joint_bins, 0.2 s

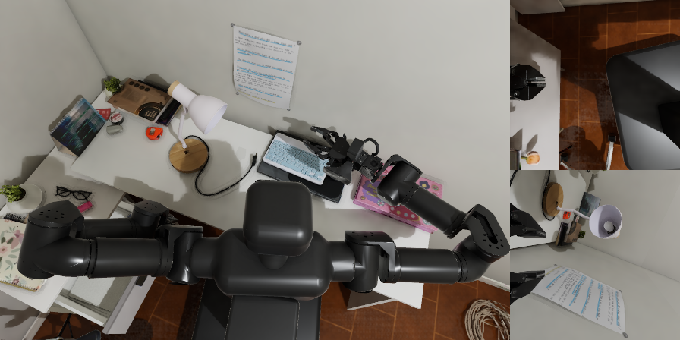R joints -32 -91 42 -137 -65 -11 8, 402 -122 252, 53 85 0, 79 -50 35, 42. L joints -14 131 -64 -164 -2 28 -34, 127 362 -57, 2 5 -100, -94 34 -1, 0. Camera -164 47 1064, 47 1 -88, 3 -100 1

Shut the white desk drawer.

128 128 128 128 128 128 128 104 131 125 128 132 124 130 129 0
